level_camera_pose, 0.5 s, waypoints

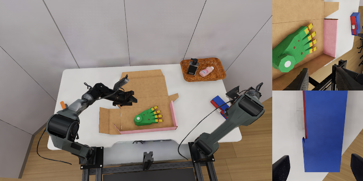R 567 984 388, -2 100 -1, 84 2 55, 82. L -39 847 395, 73 68 4, 68 -73 6, 36. Camera 1051, -2 88 48, 100 2 0
R642746347498600499584502555082 L490712349573568504568427506036

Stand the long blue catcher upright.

R642752347500600500584500554083 L490712349573568504568427506037
